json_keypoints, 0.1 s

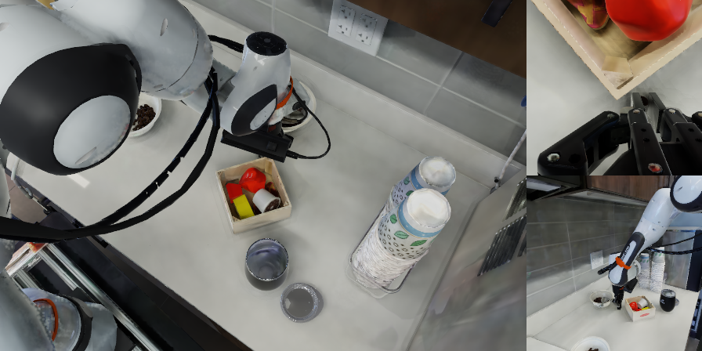R 547 -6 14, -4 -2 -100, -34 94 -1, 9. Camera 170 -318 852, 35 29 -89, 64 -76 0
{"arm": {"points": [550.9, -3.6, 133.4, 551.5, -19.4, 13.6, 541.7, 7.7, 13.4]}}

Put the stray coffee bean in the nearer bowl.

{"arm": {"points": [548.4, -4.9, 131.4, 547.0, -16.0, 11.5, 540.2, 3.1, 11.5]}}
